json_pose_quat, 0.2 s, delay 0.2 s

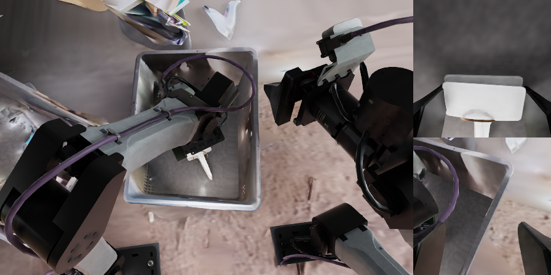R 252 -146 284, 92 31 -26, 30 -95 -8, 63. L 249 17 39, 33 9 -94, 32 -95 3, 63. Camera -5 24 720, 37 -5 -93, -13 -99 0
{"right": {"position": [0.252, -0.146, 0.284], "rotation": [0.121, -0.788, -0.096, -0.596], "gripper": 0.063}, "left": {"position": [0.249, 0.017, 0.039], "rotation": [0.016, -0.971, -0.162, -0.174], "gripper": 0.063}}

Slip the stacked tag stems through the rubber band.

{"right": {"gripper": 0.064}, "left": {"position": [0.249, 0.015, 0.040], "gripper": 0.085}}
